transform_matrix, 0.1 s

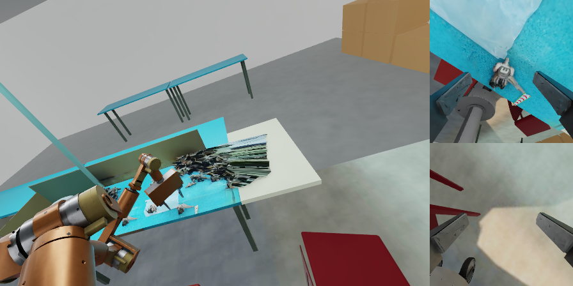R 575 -423 -230, 43 1 -90, 0 -100 -1, 84. L 465 726 55, 0 1 -100, 99 -12 -1, 74. Base. Head 43 41. Camera 286 28 698, 52 67 -54, 60 -73 -33
right matrix: 0.901 0.002 0.434 0.575 -0.004 -1.000 0.013 -0.423 0.434 -0.014 -0.901 -0.230; gripper: 0.084
left matrix: 0.119 0.993 -0.004 0.465 0.993 -0.119 0.008 0.726 0.007 -0.005 -1.000 0.055; gripper: 0.074
base: 0.000 0.000 0.000
head: 0.751 0.721

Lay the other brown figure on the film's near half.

right matrix: 0.901 0.002 0.434 0.575 -0.004 -1.000 0.014 -0.423 0.434 -0.014 -0.901 -0.230
left matrix: 0.104 0.995 -0.003 0.466 0.995 -0.104 0.008 0.726 0.007 -0.004 -1.000 0.048; gripper: 0.073
head: 0.749 0.721
